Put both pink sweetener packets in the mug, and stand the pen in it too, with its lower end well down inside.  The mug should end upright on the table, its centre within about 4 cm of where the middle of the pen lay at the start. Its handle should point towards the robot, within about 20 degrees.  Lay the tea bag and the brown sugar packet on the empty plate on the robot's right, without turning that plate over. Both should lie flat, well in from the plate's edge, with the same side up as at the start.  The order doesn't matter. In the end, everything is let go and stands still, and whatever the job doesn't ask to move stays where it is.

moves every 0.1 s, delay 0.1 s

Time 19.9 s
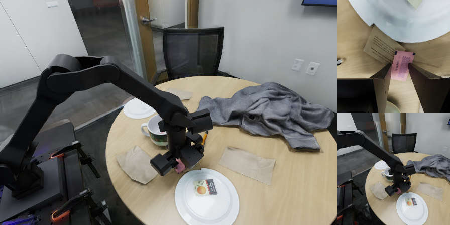C538 R499630341502600502426503433029

R497504498
R497504498
R497504498
R497504498
R496491498499497501500
R496477498499493501500
R495462504499484501500
R496452511500476500500
R492451521499471500500
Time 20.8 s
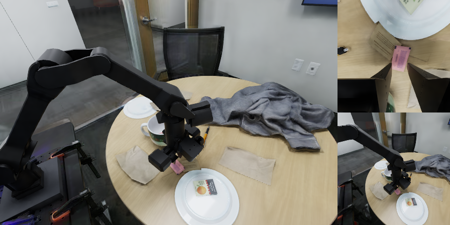C538 R497617342500600501440501420027

R488453528499469500500
R484467538499467500500
R482480543499467500500
R480495547499470500500
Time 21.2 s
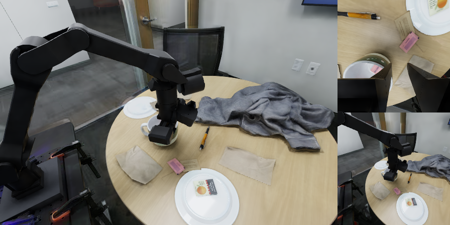C538 R490603356500600500481500402027

R480500548500473500500
R484504538500478500500
R488504531500481500500
R494503515499490501500
